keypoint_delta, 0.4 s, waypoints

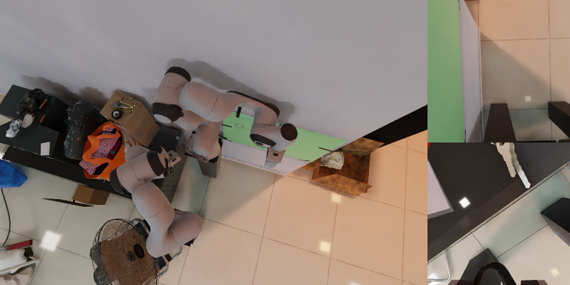R -311 1469 268, 7 98 -18, 80 5 60, 29. L 279 1066 287, -1 100 1, -29 1 -96, 78. Camera 1561, 0 96 29, 100 0 0

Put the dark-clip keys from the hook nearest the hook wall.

R496506509504500504496500500
